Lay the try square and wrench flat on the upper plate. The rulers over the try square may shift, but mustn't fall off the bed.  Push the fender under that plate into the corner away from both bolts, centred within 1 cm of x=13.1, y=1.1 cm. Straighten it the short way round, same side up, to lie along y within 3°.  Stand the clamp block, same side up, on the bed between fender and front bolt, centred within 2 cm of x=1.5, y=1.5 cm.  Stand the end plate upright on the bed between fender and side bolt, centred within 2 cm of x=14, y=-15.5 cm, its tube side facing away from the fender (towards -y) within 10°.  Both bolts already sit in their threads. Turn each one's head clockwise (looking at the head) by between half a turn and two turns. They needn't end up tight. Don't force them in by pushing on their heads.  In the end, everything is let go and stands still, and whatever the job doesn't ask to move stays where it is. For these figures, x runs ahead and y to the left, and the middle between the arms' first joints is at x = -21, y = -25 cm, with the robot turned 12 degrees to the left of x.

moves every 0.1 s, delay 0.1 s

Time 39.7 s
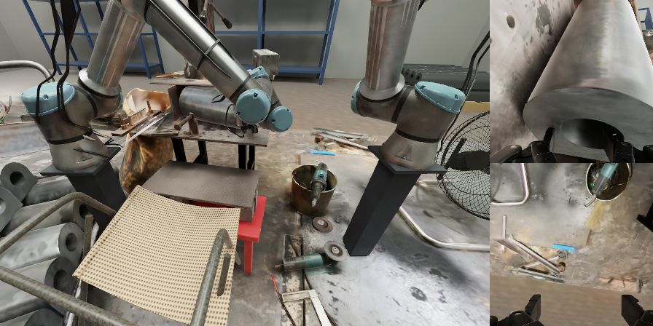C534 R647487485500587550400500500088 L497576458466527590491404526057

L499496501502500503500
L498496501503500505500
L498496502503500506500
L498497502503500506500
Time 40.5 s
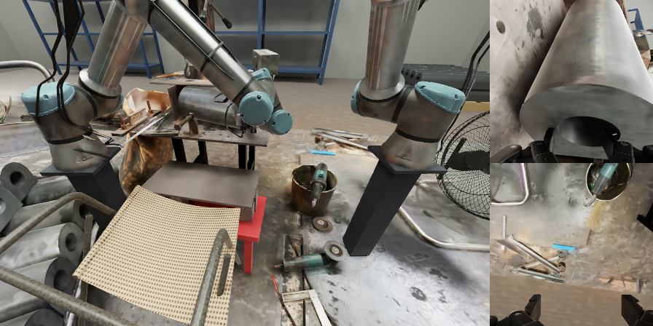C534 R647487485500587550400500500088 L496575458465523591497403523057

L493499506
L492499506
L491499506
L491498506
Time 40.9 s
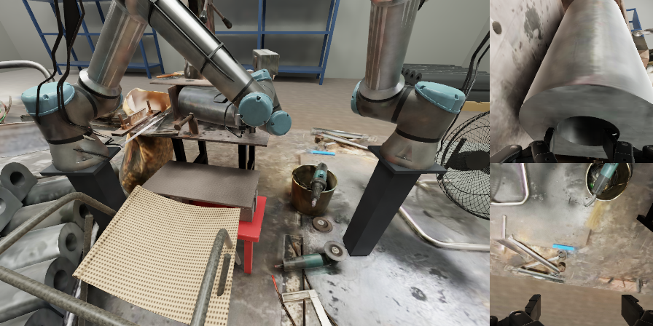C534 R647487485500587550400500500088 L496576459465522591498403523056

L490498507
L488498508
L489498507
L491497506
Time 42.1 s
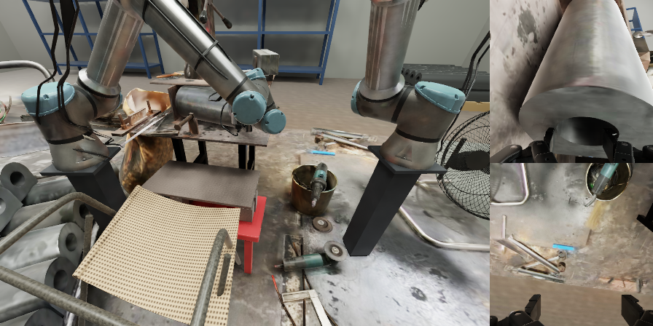C534 R647487485500587550400500500088 L492575461465522591498403523056

L503498512500495500500
L504499512500495500500
L505499512500495500500
L505499513500494500500
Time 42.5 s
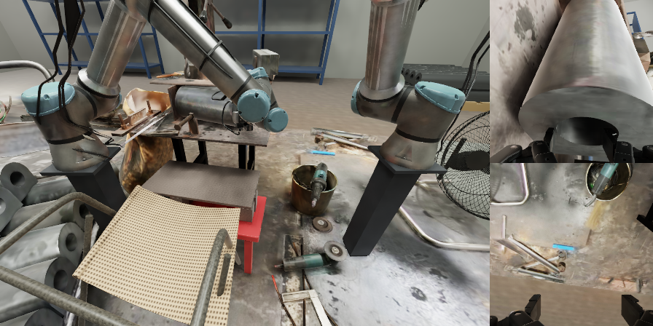C534 R647487485500587550400500500088 L493575463463522590497403523056

L507498516500493500500
L507498516500493500500
L506498515500494500500
L506498513500495500500
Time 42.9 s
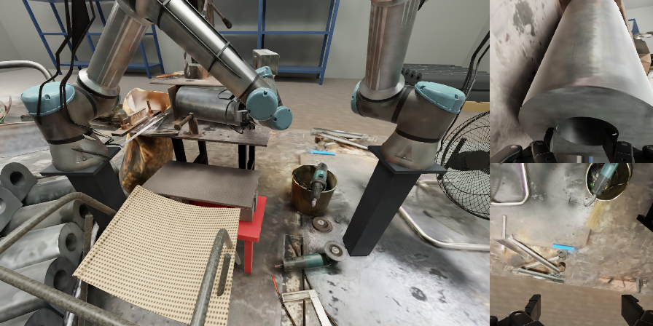C534 R647487485500587550400500500088 L494575466459522588496403522056

L507498515500494500500
L507498515500494500500
L506498514500494500500
L506498513500495500500
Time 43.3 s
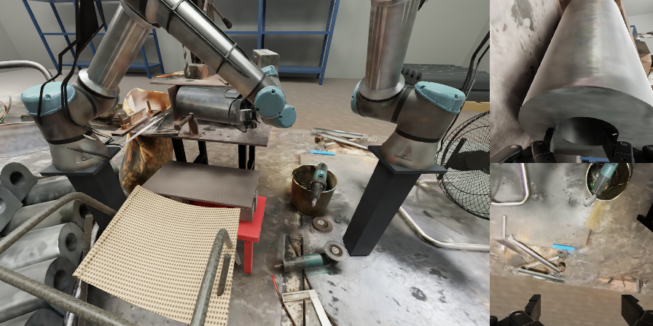C534 R647487485500587550400500500088 L495575469454522586495403522056

L506498513500495500500
L506498512500495500500
L506498512500495500500
L506498512500495500500
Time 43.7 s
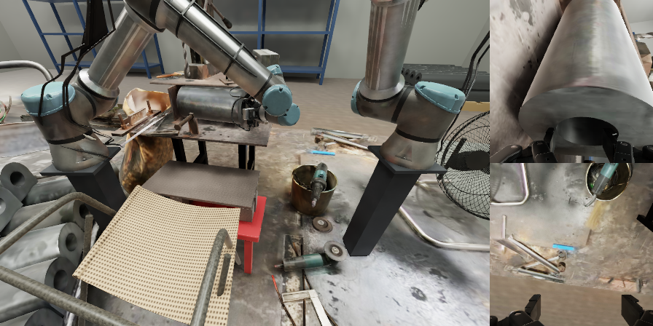C534 R647487485500587550400500500088 L496575472451522584495403522056

L506498512500495500500
L505498510500497500500
L505498510500497500500
L505498509500497500500
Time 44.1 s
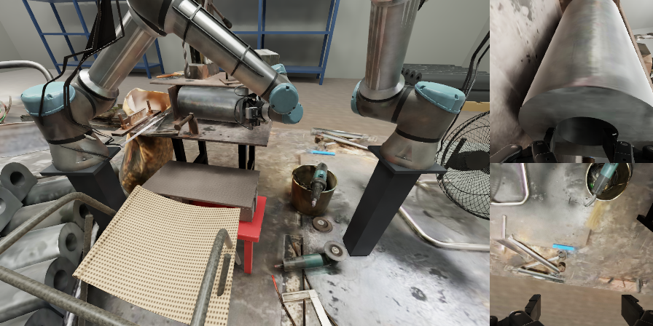C534 R647487485500587550400500500088 L497575474448522582494403522056

L505498508
L504498508501497499500
L504498508
L504498508501497499500
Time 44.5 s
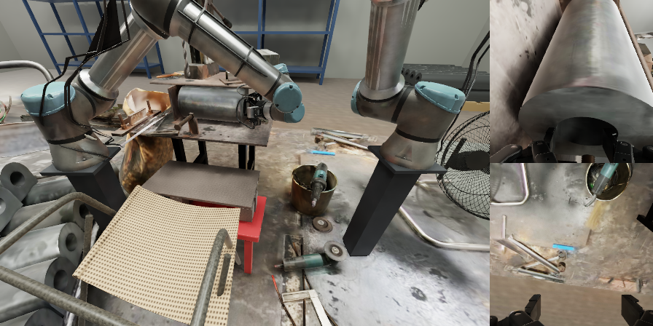C534 R647487485500587550400500500088 L497575476446522581494403522056

L504497508501497499500
L503497509
L502497507500498500500
L501497506
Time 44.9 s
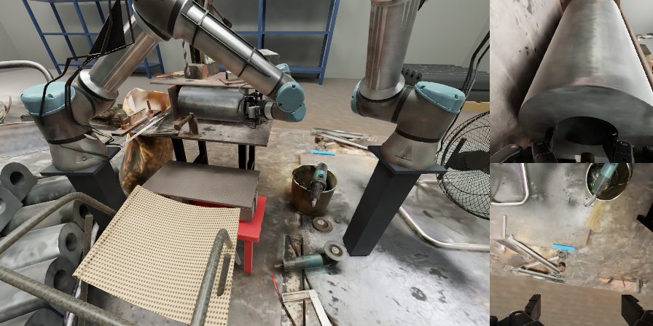C534 R647487485500587550400500500088 L498575478444521580493403521056

L501498506500498500500
L500498506
L500498505
L499498505
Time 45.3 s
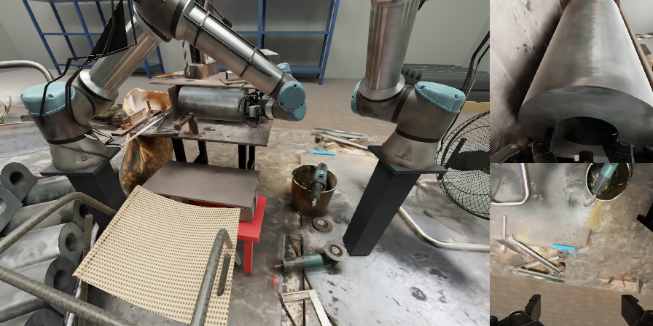C534 R647487485500587550400500500088 L498575479443522580493403521056

L499498505500498500500
L498498505
L498498506
L498498506
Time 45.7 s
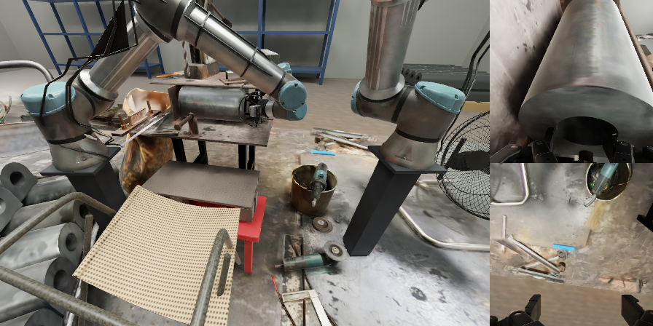C534 R647487485500587550400500500088 L498575479443522579492403521056

L497498506
L496498506
L496498506
L496497506
L497497506
L498497506
L499497506
L499497506
L499497506
L499497506
L499496506
L499495506
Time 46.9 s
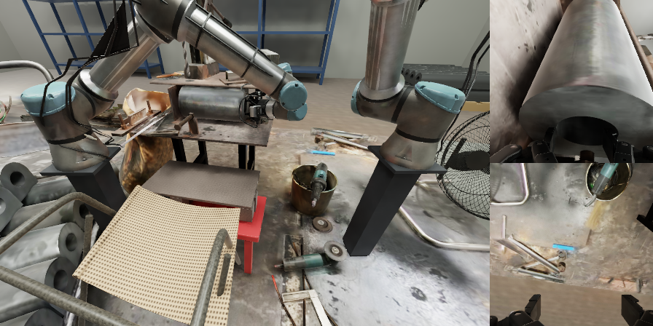C534 R647487485500587550400500500088 L498575479442522579493403521056

L499494507
L499494506
L500500500
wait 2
L503503498
L507506498
L508507498
L508507499
L506505499
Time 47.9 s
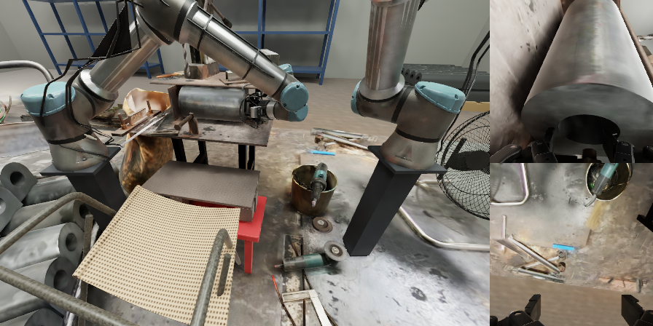C534 R647487485500587550400500500088 L499576478442521578493403521057

L504503499
L503502499
L502501499
hold
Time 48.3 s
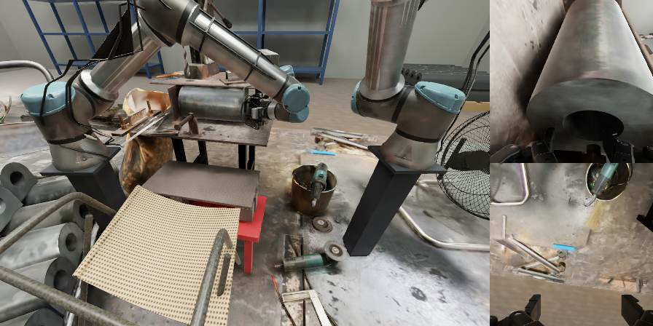C534 R647487485500587550400500500088 L500577478442521578493403521057

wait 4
L497499501499500498500
L495499501499500495500
L492498502498500493500
L490497503498500492500
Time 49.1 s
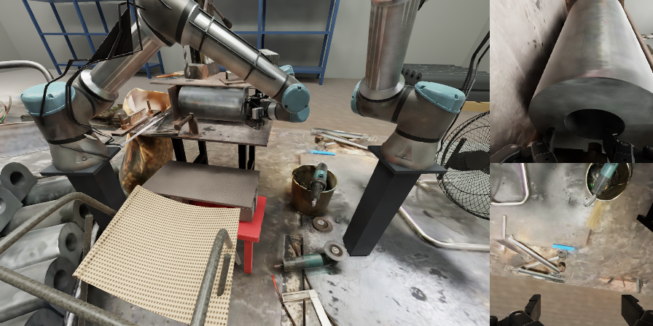C534 R647487485500587550400500500088 L500577478443523578490403522057

L492498503499500493500
L494498502499500495500
L495499501
L497499501
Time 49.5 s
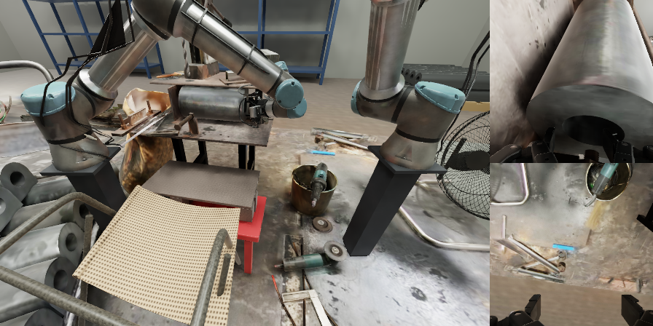C534 R647487485500587550400500500088 L498577479444527578484404523057

L497499501
L498499501
L498499501
hold
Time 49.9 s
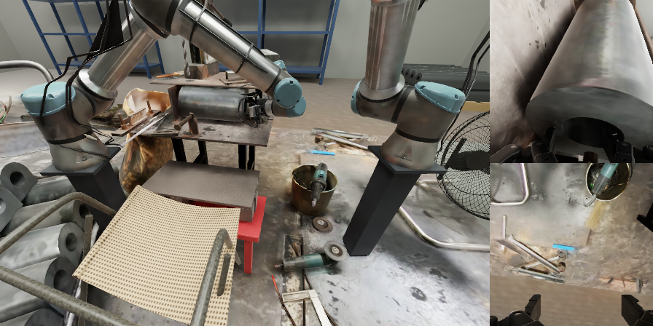C534 R647487485500587550400500500088 L498577479444528578484404523057

hold
hold
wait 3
L500498500501499501500
L500497500
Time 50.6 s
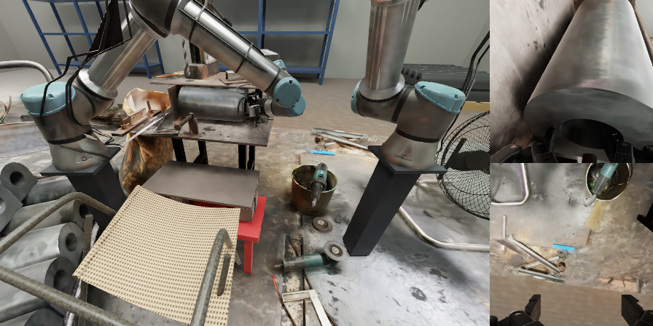C534 R647487485500587550400500500088 L497576479444528578484404523057

L500497500
L499496500501499503500
L499496500501500504500
L499496501501500505500
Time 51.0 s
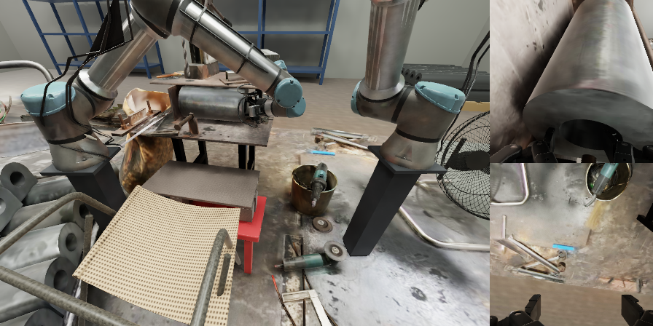C534 R647487485500587550400500500088 L497576479443526578485404522056

L499497501501500506500
L497497501501500506500
L496498502501500506500
L495498502501500504500
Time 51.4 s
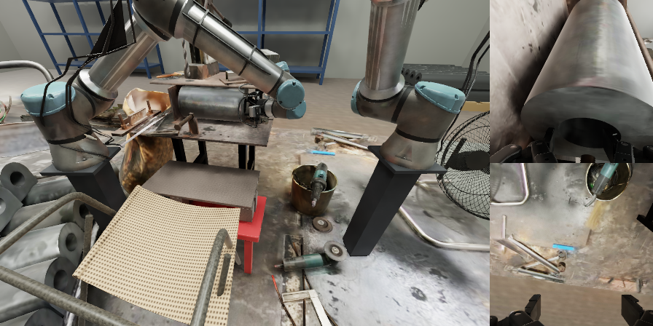C534 R647487485500587550400500500088 L497576479442523578489403521057

L494498502501500503500
L493498502
L493498503
L492499503
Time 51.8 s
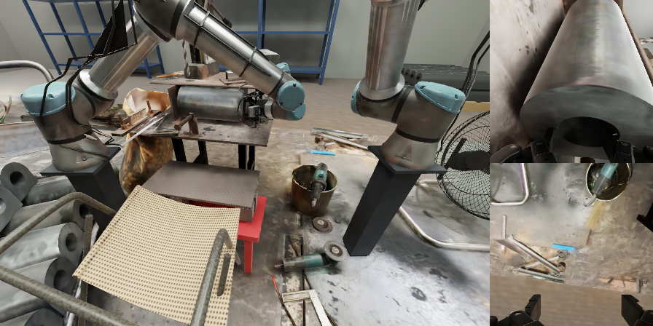C534 R647487485500587550400500500088 L496575479442522579491403521057

L491498502
L491498503
L491498503
L491498503
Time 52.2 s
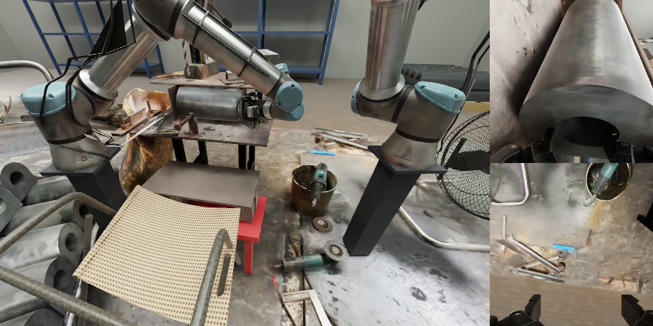C534 R647487485500587550400500500088 L495575479442521579492402520056

L491497503
L491497503
L489497503
L489496503
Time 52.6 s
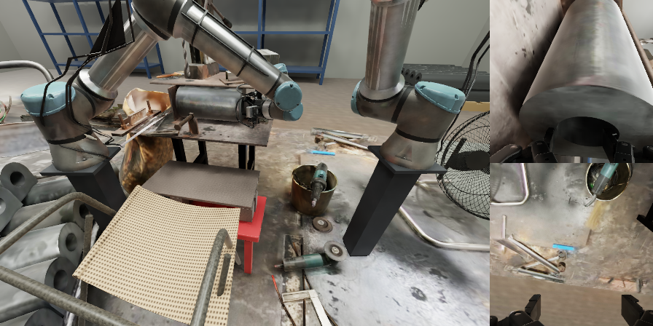C534 R647487485500587550400500500088 L494575479442521579492402520056

L490496503
L489496503
L488495504
L489495503
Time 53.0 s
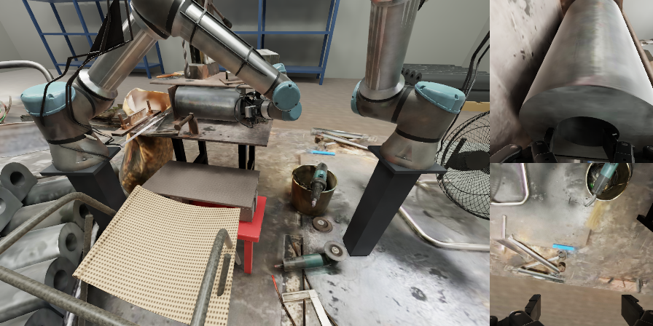C534 R647487485500587550400500500088 L493575479442521579492402520056

L491496503
L492496503
L491496503
L491495503
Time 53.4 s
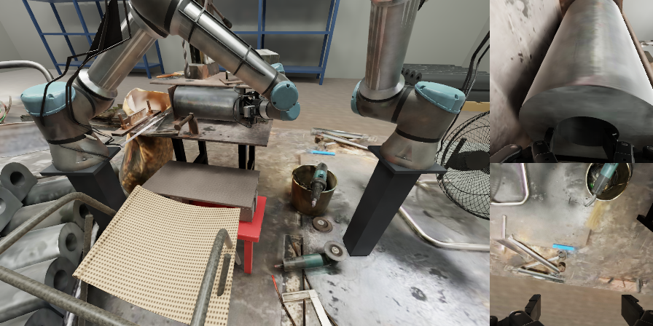C534 R647487485500587550400500500088 L492575480442521579492402520056

L492496503
L493496503
L493497502
L493497502
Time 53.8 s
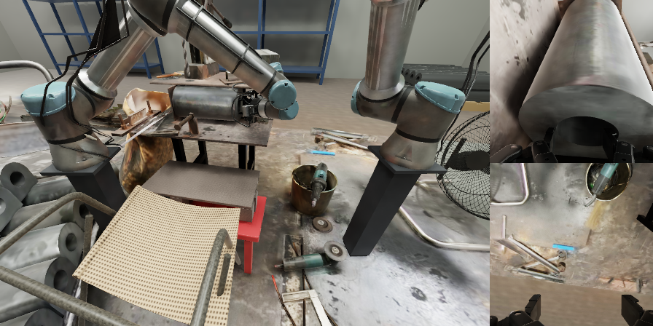C534 R647487485500587550400500500088 L490575480442521579492402520056

L492497503
L492496503
L493497503
L493496503
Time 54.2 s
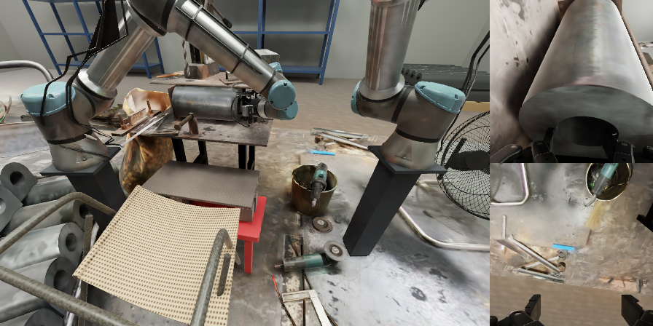C534 R647487485500587550400500500088 L490575480442521579492402520056

L493496503
L495497502
L496497502
L497496502
L498496501
L498496501
L498497501
L498497501
L498497501
L498497501
L498497501
L498497501
L498496501
L498496501
L498496501
L498496501
L499497502
R494501500500501500475 L501498498
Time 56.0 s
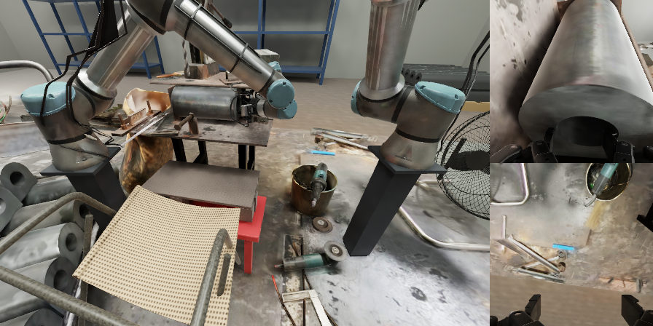C534 R647487485500587550400500500088 L489574480442521579492402520056

R488501500499503501475 L504499494
R470503501498506501475 L512494481499500501500
R455505501497510502490 L520490469498500500500
R433507502495514503484 L523477454493501499500
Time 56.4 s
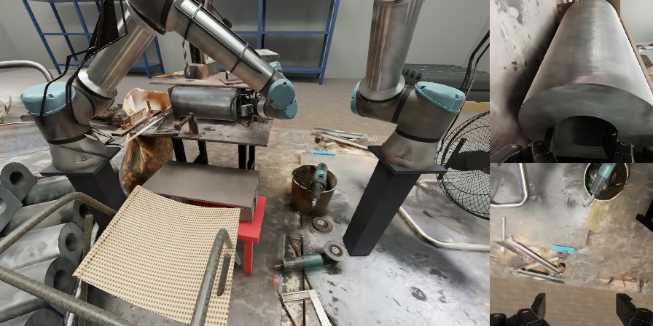C534 R642487485501587549400499503064 L490574478441521578492402521056

R500500500500500500500 L500500500500500500500
R500500500500500500500 L500500500
R515498499501497499500 L500500499
R515498499502497499500 L501501499
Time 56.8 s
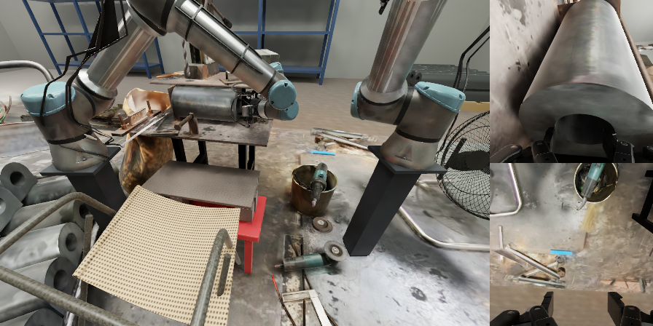C534 R636488485502588547400498507063 L490574478442521578492402521056

R509498499 L502501499
R505499500 L502502499
R502500500 L503503499
L504503499
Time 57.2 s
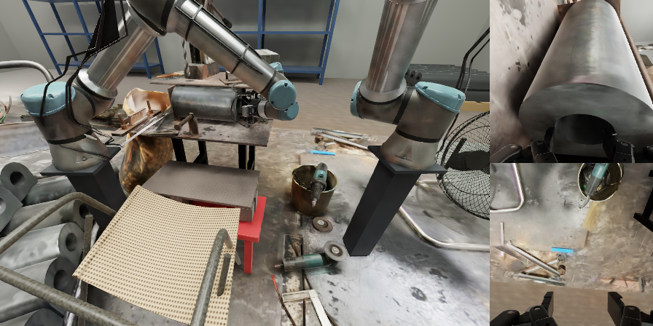C534 R639487485502588548400499506063 L490575478441521578492402521057

L504503500
L503502500
L503502500
L502501500
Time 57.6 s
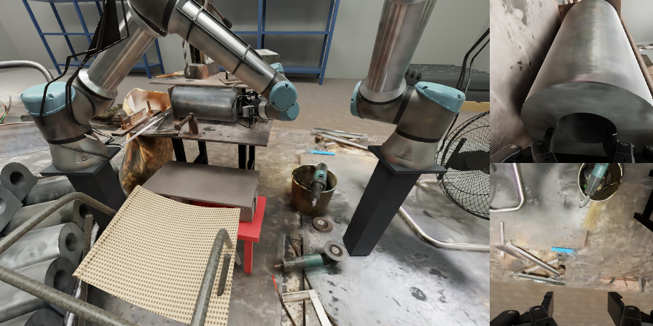C534 R639487485502588548400499506063 L490575478441521578492402521057

L502501500
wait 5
R495500500499501500500 L503501495
R489501501499502501500 L506502491
R473503502498506502500 L513500480
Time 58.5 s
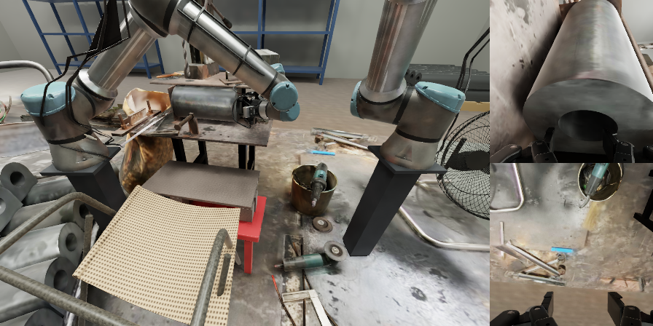C534 R638488485502588548400499506063 L491575478441521578492402521057

R459505503497509502500 L518497471
R438508505495513503500 L513489462497501499500
R422510506494517504500 L506482455494501499500
R408511507493520504500 L490471447488502498500
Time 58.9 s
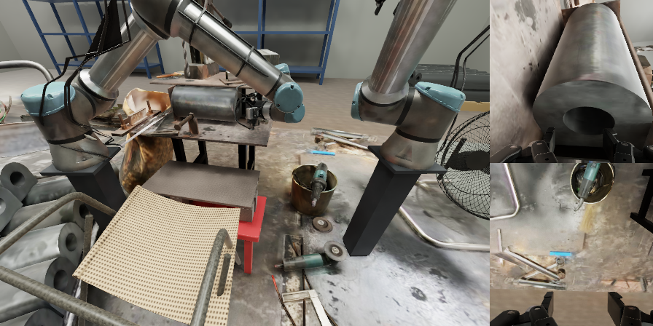C534 R627489486504589545401497515063 L495575471442522578492403522057

R400512507493522505500 L476461440483503497500
R395512507493523505500 L456460440477504497500
R392513507493523505500 L441462443472504496500
R391513507493524505500 L425468451467505496500
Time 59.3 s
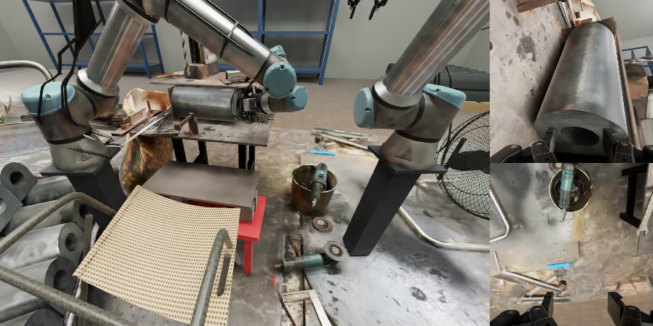C534 R603492487507592538406494533063 L489565457444535575490407536057

R390514506493524505500 L413475458463506495500
R390514506492525505500 L403482465460507495500
R390514505492525505500 L397488471458507494500
R389514505491526505500 L394496475457508494500
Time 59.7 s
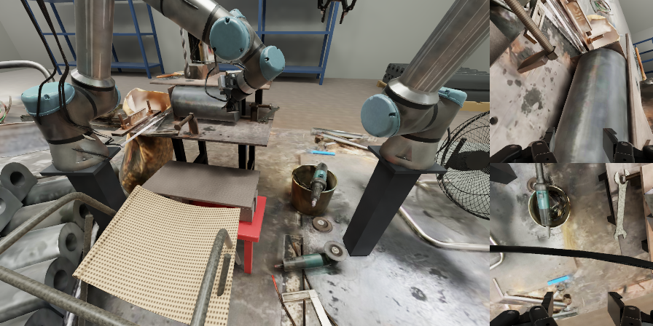C534 R577495488510595530415493552063 L468559446449560562488424563057

R389514505491527505500 L393502478456508493500
R389514504491527506500 L394513482454508493500
R389514504491528506500 L394522484452508493500
R391518505491527506500 L400531487453508493500
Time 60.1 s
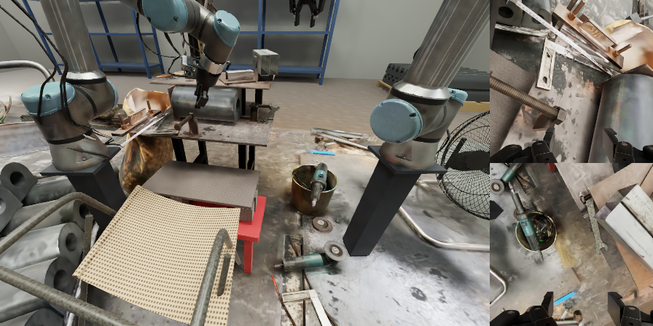C534 R550499489511597520429494570063 L443560441457582538489453588057

R393521505491527506500 L405537489454508493500
R397528507491525506500 L419539491461506493500
R401534509492523505500 L432538493468505494500
R409544512493520504500 L451534495478503496500
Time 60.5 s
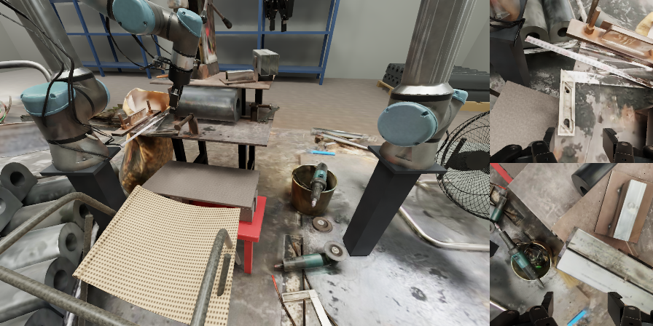C534 R525504490509599510446496584063 L422568439463593508493488599057

R415552514494517504500 L465531496487502497500
R423564517495513503500 L478522497493501498500
R429573519496510502500 L487515498497501499500
R439573520497507502500 L492509499
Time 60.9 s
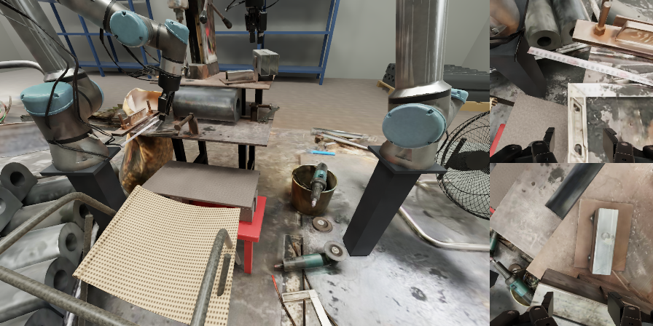C534 R507515493508600505457499590063 L415574438466594499494499600057

R446570519498506501500 L495505499
R459557515499504501500 L496503500
R469544512499503501500 L497502499
R480529508 L497501500
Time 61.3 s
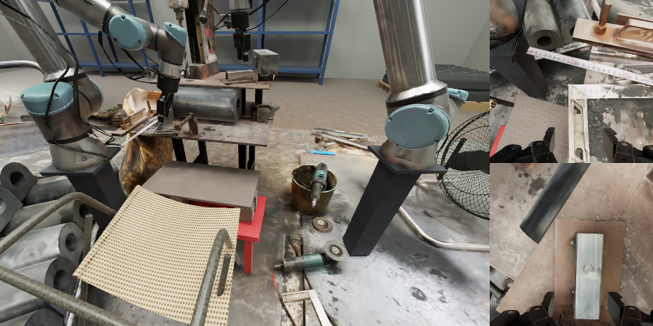C534 R493532497507600503462500593063 L413576438466594499495500600057

R488517505 L498501500
R493509503
R497505502
R498502501
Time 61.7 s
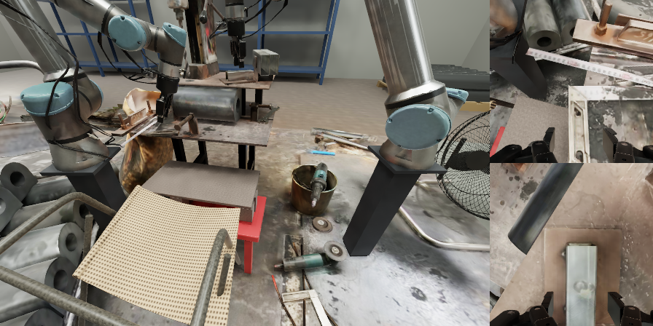C534 R490537499506600502463500593063 L413576438466594499495500600057

hold
hold
hold
R501499499
R502499499
R502499499
R501499499
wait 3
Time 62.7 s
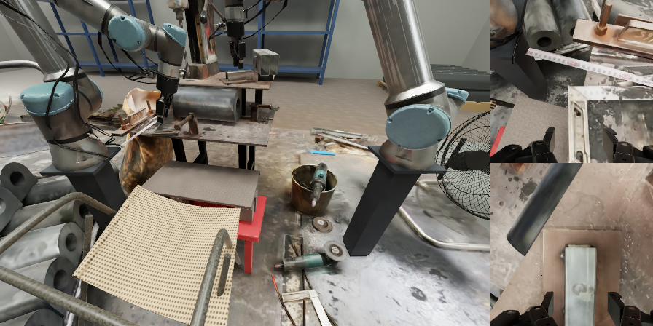C534 R489537499506600502463501593063 L413576438466594499495500600057

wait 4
R499505500 L499504500
R498511500 L498508500499499500500
R495522499 L494519501499498500500
R492533499 L490529501499497501500
R491535498 L485536501499497501500
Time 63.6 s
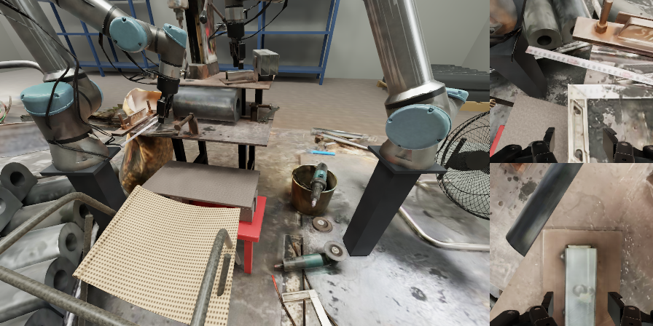C534 R489539498506600502463500593063 L413578438466594498494500600057

R491535498 L484540500
R494526498500501499460 L485536499
R496518499500501499460 L486531499
R498511499500501499460 L489521499500499500460
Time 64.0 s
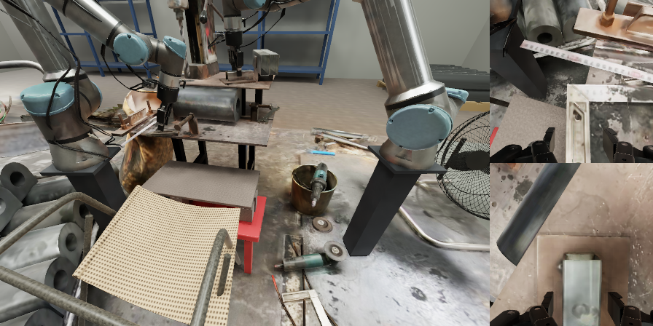C534 R487546498506600502463500593063 L410587438466594497492500600057

R499507500 L492514499500500500460
R499505500500500500460 L494508499500500500460
R500504500500500500461 L496505499
R500504500500500500460 L496503499500500501460
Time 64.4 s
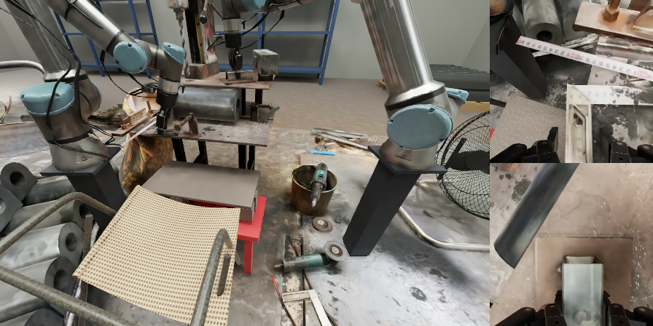C534 R487547498506600503463500593041 L409590438466594497492500600035

R500500500500500500460 L500500500500500500500
L500500500500500500504
R500499500 L500499500
R500498500 L500498500
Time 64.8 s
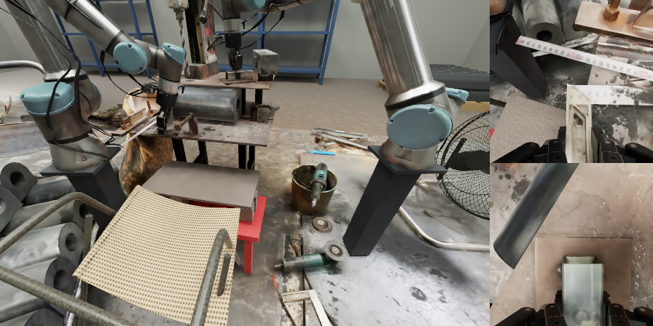C534 R487547498506600503463500593041 L409590438466594497492500600031

R501497500
R501497499
R501497500
R500497500
